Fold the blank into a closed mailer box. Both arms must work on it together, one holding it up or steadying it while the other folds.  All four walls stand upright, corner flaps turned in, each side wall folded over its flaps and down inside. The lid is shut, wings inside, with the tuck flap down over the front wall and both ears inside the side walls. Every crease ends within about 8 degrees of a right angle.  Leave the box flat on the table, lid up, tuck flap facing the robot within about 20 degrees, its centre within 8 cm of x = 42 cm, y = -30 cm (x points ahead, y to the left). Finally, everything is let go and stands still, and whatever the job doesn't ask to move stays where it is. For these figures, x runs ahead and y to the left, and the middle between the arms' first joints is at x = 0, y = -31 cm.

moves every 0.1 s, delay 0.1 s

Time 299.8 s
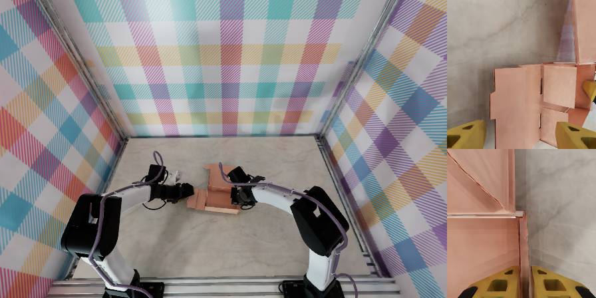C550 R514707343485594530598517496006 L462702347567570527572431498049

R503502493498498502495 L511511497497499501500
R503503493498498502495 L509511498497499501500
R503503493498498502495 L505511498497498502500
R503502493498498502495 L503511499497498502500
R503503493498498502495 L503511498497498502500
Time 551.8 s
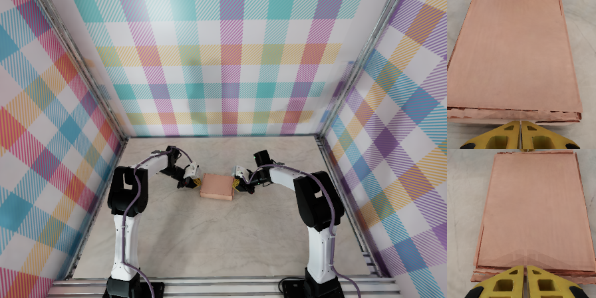C550 R509701357421562503507503600000 L471706361578562492491499400000

R500513504 L502500500
R500514504 L502500500
R500514504
R500514504
R500514504
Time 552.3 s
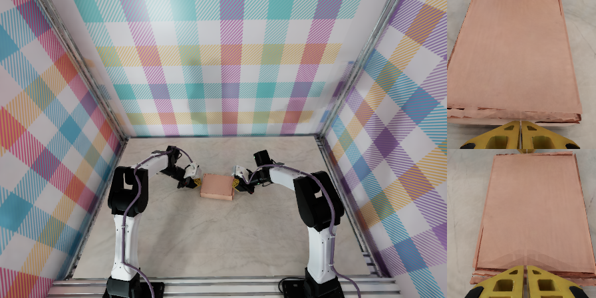C550 R509701357421561504507503600000 L471706361578562492491498400000

R500514504
R501514504
R501514504
R501514503
R501514502
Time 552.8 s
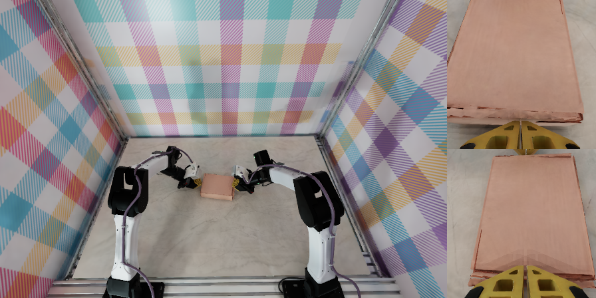C550 R509701357421561504507502600000 L471707361578562492491499400000

R501514502
R501514501
R501514501
R502514501
R502514500
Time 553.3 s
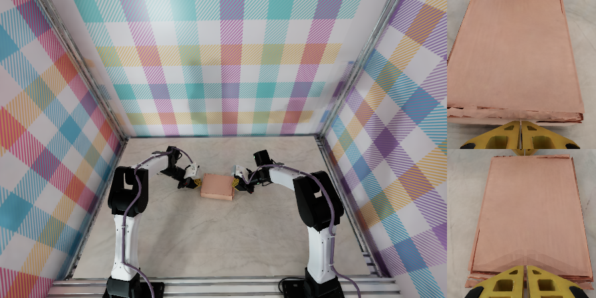C550 R508701358421561505507501600000 L471707361578562492491499400000

R502513500
R502513500
R502513500
R502513500
R502513500
R502513500
R502512500
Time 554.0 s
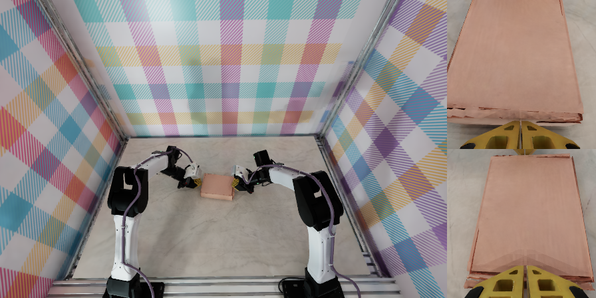C550 R508702358421561505507501600000 L471706361578562492491499400000

R503511500
R503511500498501498500
R504511499498501498500
R504511499498501498500
R505511499498502497500
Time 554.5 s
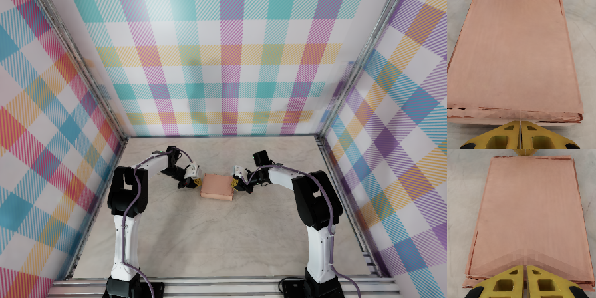C550 R508702358420560505507501600000 L471706361578562492491499400000

R505511499498502497500
R505506498497502497500 L497501500
R505501496496502497500 L494501500
R505495497496501497500 L493504501
R504489498497501497500 L493507502
R504488499498501497500 L495510501
R503490498 L495513501
R511490497 L495516501500500500500
R518489497500500500500 L495518501
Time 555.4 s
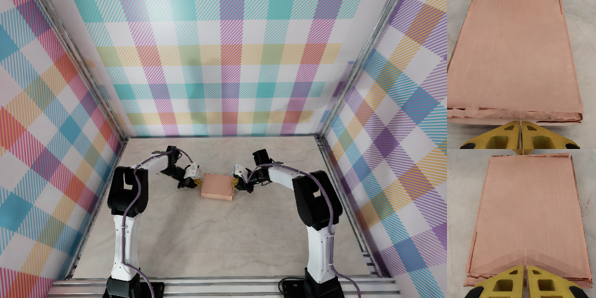C550 R508701358422562504507503600000 L471706361578562492490500400000

R521494499502500501500 L497520501
R520498501504500501500 L498520501
R516499499504499501500 L499519501
R509502495503498501500 L499518500
R504502495503498501500 L498517500
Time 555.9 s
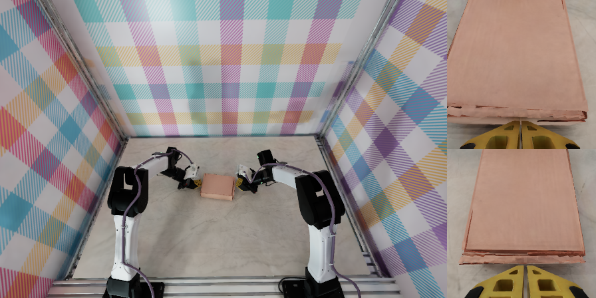C550 R513703358422563505509503600000 L471708361578562494490502400000

R503504496502498501500 L497516500497499500500
R503505496 L496516499497499500500
R503507496 L497516498496499500500
R503509495 L497516498496499500500
R503509493 L497515499497499500500
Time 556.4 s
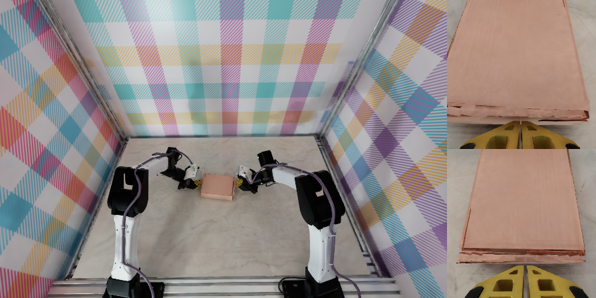C550 R513704359422563506509502600000 L471708361578562494490502400000

R504508492498498500500 L497515499497499500500
R504506493 L497515499497499500500
R504506493 L498514499497499500500
R503505493 L498514500497499500500
R503504493 L498513499497500500500
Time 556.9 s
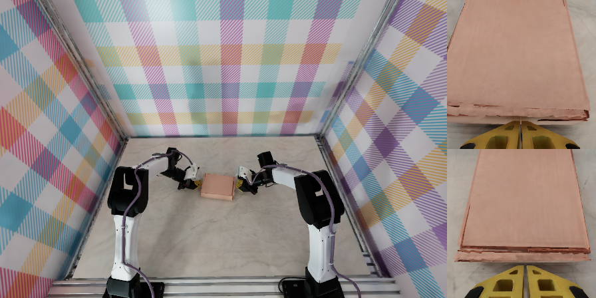C550 R513705358422563506509502600000 L471709361578562494490502400000

R504504494 L498513499497500500500
R504504494 L498513499497500500500
R504504494 L498513499496500500500
R503504493 L498513499496500500500
R503504494 L498513499496500500500
R504504494 L499513499496500500500
R504504494 L498513499496500500500
R504504494 L499511499
R503503494 L499506500
R503503494 L499505501
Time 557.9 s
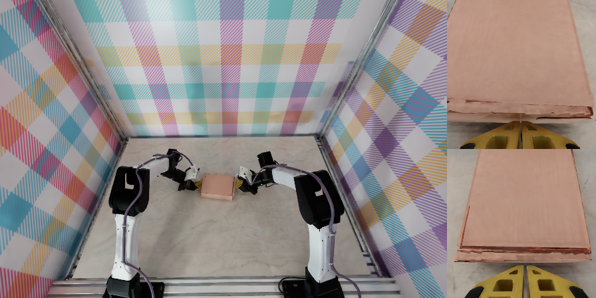C550 R513705358422563506509502600000 L471711361578562493490500400000

R503504494 L499505501
R504504494 L499505501
R504503494 L499505501
R504503494 L499505501
R503503494 L499504500
R503503494 L499503499
R503503494
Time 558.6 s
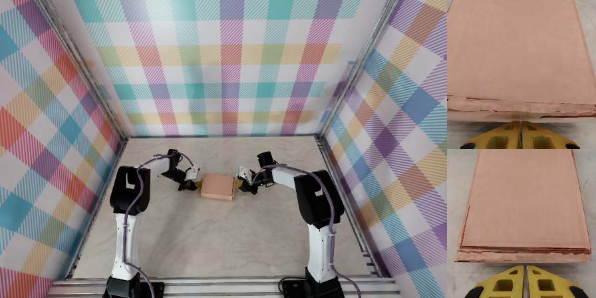C550 R513705358422563506509502600000 L471712361578562492490500400000

R504503494
R504503494
R503503494
R503503494
R502503494
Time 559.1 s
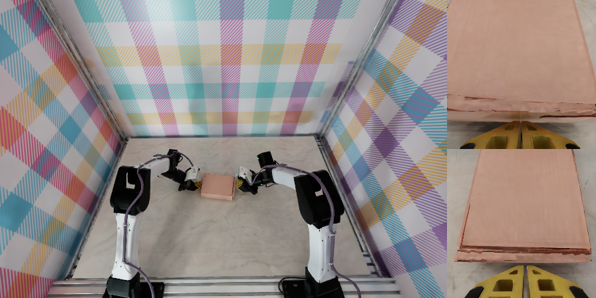C550 R513705358422563506508501600000 L471712361578562492490499400000

R501503494
R500503494
R499503495
R499503495
R499503496
R499502496
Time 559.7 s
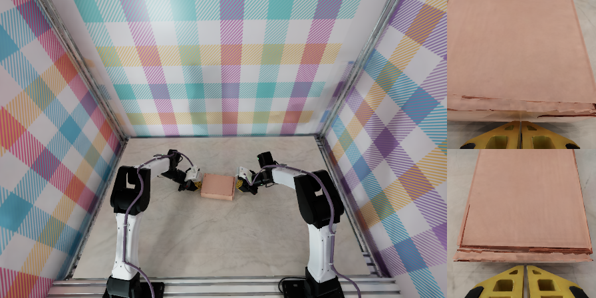C550 R513706358422563506508501600000 L471712361578562492490499400000

R499502496
R499502496
R499502496
R499502496
R499502496
R499501496
R499501496
R499501496
R499501496
R500501497
R500501497
R500501497
R500501497
R500501497
R500501497
R500501497
R500501497
R500501497
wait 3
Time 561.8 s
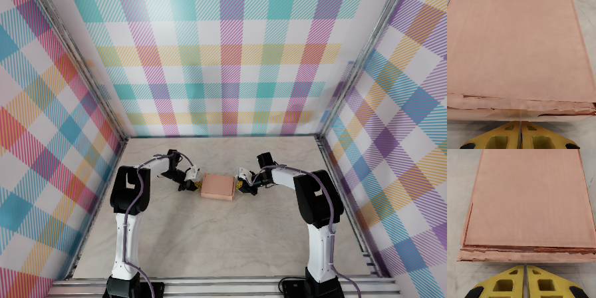C550 R513706357422563504508503600000 L471712361578562492490499400000

hold
R498499501
R498499501
R496499501
R496499502
R496498502
R496498503
R497498503
R498498503
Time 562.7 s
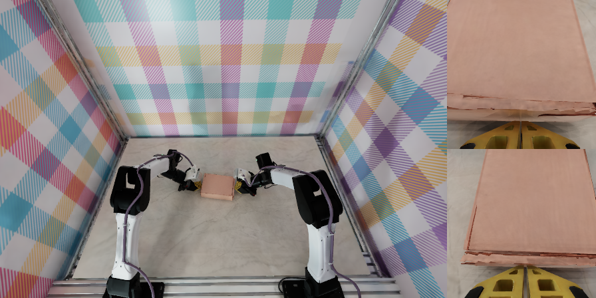C550 R512706356422563503507503600000 L471712361578562492490499400000

R499498504
R500498504
R500498504
R500498504
R500498504
R500498504
R499498504
R499498504
R500498504
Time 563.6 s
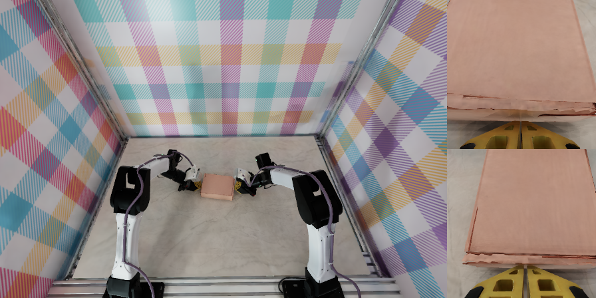C550 R511706356422563503507504600000 L471712361578562492490499400000

R500498504
R500498504
R499498504
R500498504
R500498504
R500498504
R499498504
R499498504
R500498504
R500498504
R499498504
R499498504
R500498504
R500498504
R500498504
R499498504
R499498504
R498497504
R498497504
R498497504
R498497504
R498497504
R498497504
R499498504
R500499504
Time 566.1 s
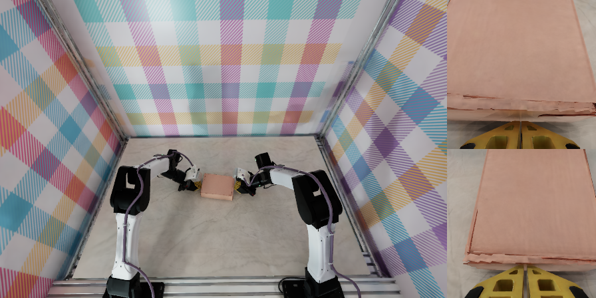C550 R511706356422563503507504600000 L471712361578562492490499400000

R501499503
R501500502
R501500502
R501500502
R501500502
R501500502
R501500502
R501500502
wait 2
R508498498 L496497497
R515497495499500500500 L493494495
R523496492 L493491492
R529496488498500498500 L494488489
R529492483497500494530 L496484484
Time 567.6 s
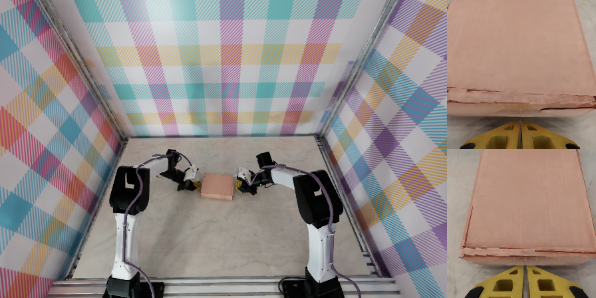C550 R513706358422563505509503600000 L470712361578562492491499400000

R524487476496499490530 L497479483
R520480475497498488521 L498477488
R519477475498498487500 L498477493503500500500
R519478476498498487500 L500481495
R517480478498498488500 L501484494
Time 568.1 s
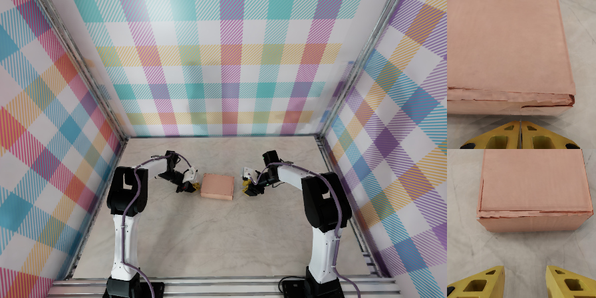C550 R521703355429571504511505599029 L469711358578562491491498400000

R514482481498497490500 L501485495
R511481485500497492500 L502485495
R509481487501497493500 L503485495
R508479487501497494500 L503485496
R507478488502497495500 L504484496
